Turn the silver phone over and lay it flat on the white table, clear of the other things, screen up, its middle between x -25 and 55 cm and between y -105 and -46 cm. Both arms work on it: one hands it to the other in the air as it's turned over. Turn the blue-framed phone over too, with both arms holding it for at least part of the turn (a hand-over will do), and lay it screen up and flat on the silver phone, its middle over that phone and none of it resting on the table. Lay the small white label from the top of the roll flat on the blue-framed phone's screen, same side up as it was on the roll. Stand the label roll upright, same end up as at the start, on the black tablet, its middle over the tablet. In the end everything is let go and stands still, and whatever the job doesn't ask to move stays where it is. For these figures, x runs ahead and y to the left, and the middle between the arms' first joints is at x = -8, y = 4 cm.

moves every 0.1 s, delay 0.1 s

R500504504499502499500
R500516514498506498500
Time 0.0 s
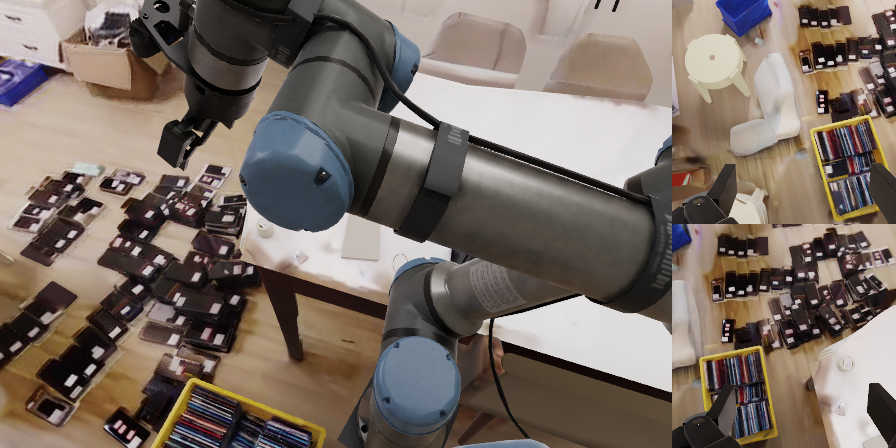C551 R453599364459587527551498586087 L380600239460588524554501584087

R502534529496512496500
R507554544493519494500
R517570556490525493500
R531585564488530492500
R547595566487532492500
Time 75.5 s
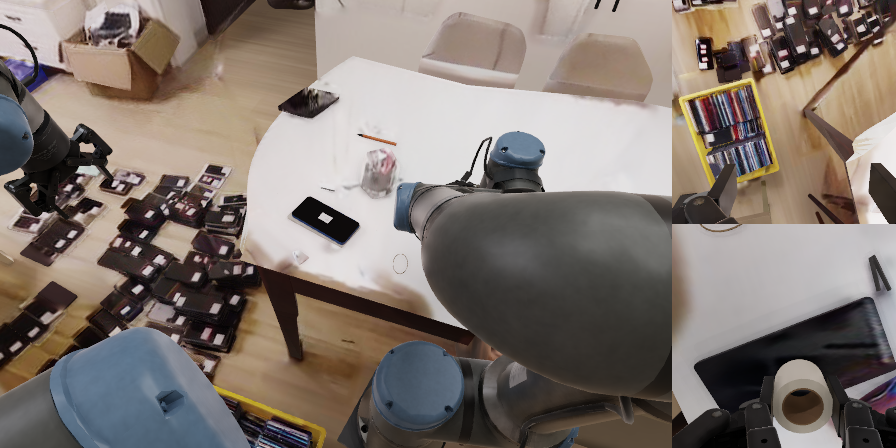C551 R570692377500600500558500581038 L395634371503599515555486582086

R499514499
R499513499
R500510500
R500506500
R500505500
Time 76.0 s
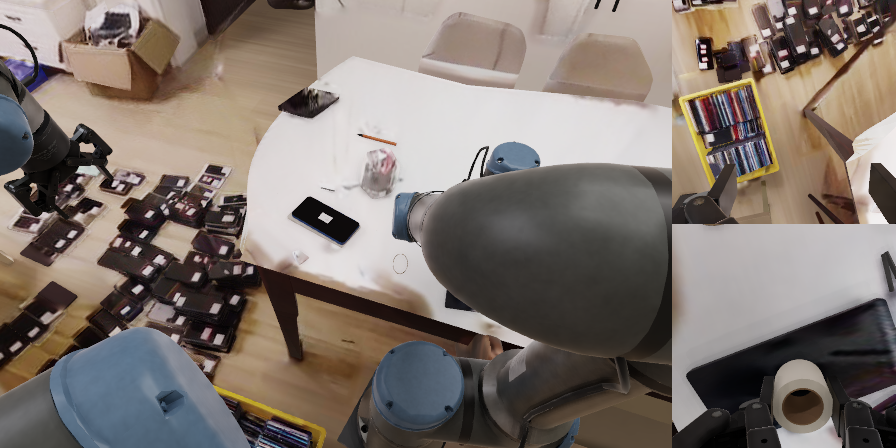C551 R570697376500600500558500581038 L395634371503599515555486582086

R500503500
hold
R500500500500500500517
R500499500500500500517
R500500500500500500517
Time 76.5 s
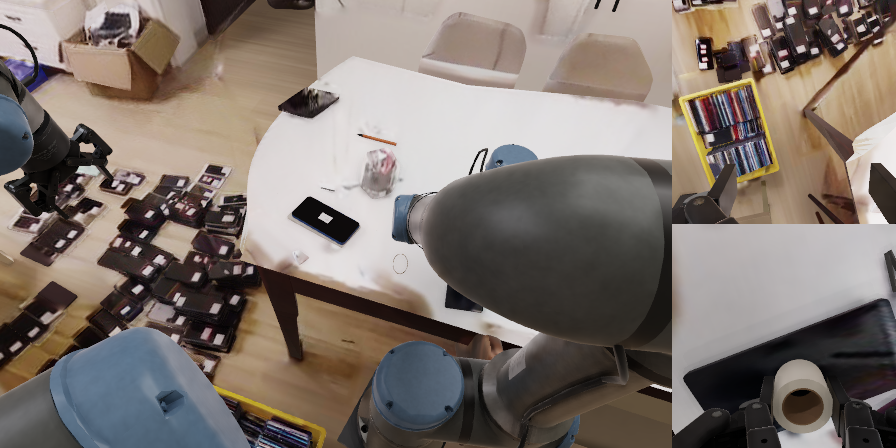C551 R570698376500600500558500581039 L395634371503599515555486582086

R500500500500500500513
R500498501
R500496500
R500491500
R500488500
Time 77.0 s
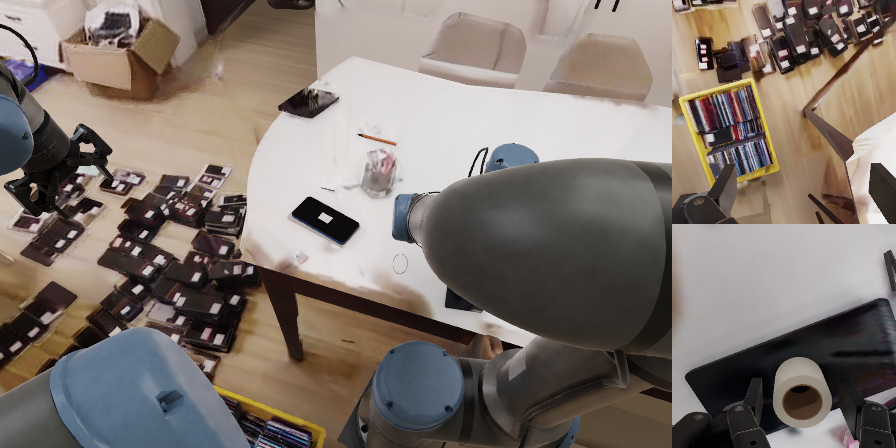C551 R570697376500600500558500581054 L395634371503599515555486582086

R500484501
R500484501
R500483501
R500484501
R500484501
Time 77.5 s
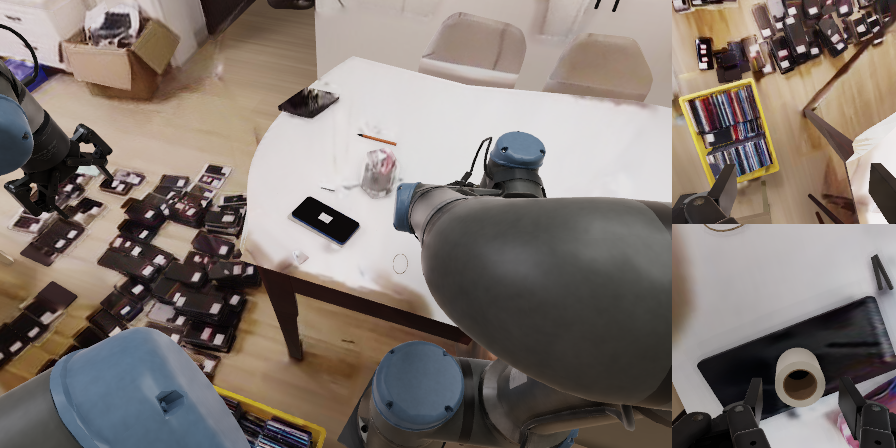C551 R570690376500600500558500581054 L395634371503599515555486582086

R500484501
R500486500
R500488500
R500493500
R500496501
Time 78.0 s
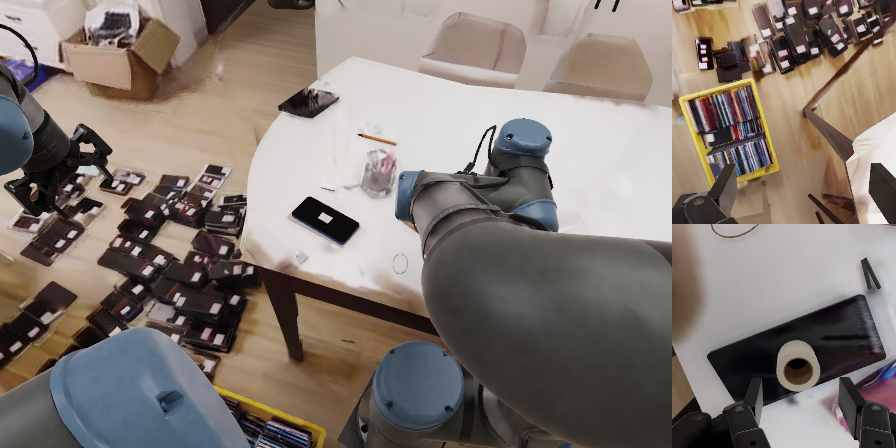C551 R570684376500600500558500581054 L395634371503599515555486582086

hold
hold
hold
hold
hold
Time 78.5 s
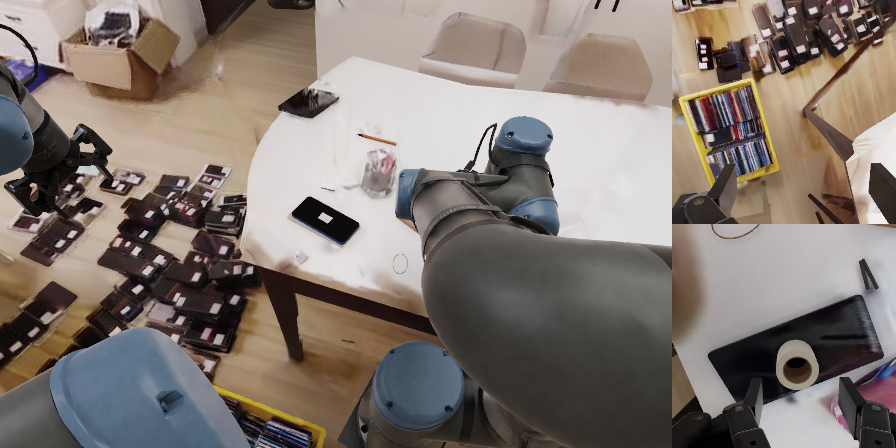C551 R570684376500600500558500581054 L395634371503599515555486582086

hold
hold
hold
hold
hold
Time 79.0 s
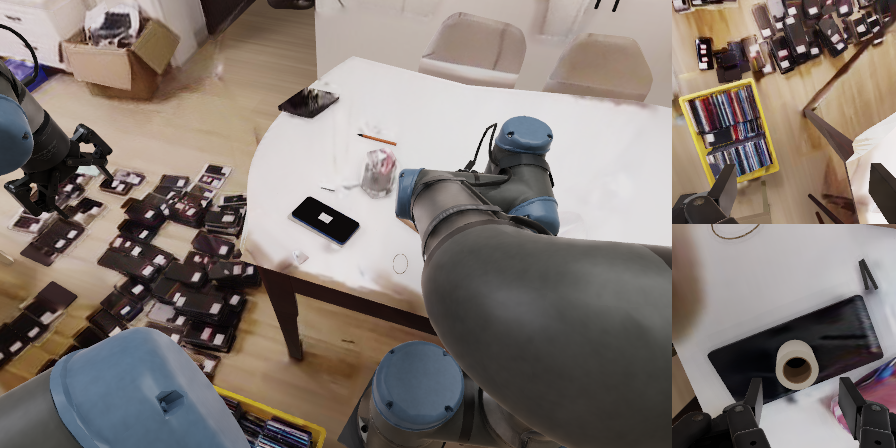C551 R570684376500600500558500581054 L395634371503599515555486582086

hold
hold
hold
hold
hold
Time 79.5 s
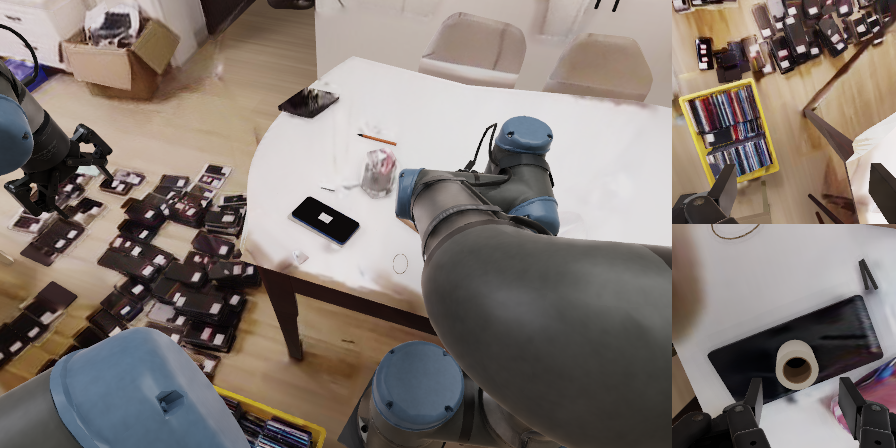C551 R570684376500600500558500581054 L395634371503599515555486582086

done
